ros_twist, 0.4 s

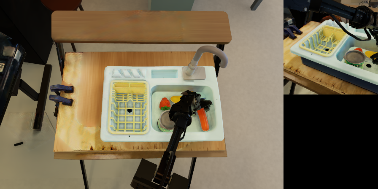R 362 -220 20, 12 -45 -88, -24 85 -47, 36. Camera 145 3 766, 34 -3 -94, 0 -100 4

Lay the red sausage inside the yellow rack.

twist: {linear: {x: 0.000, y: -0.001, z: -0.001}, angular: {x: 0.00, y: 0.00, z: 0.00}}
gripper: {position: 0.036}
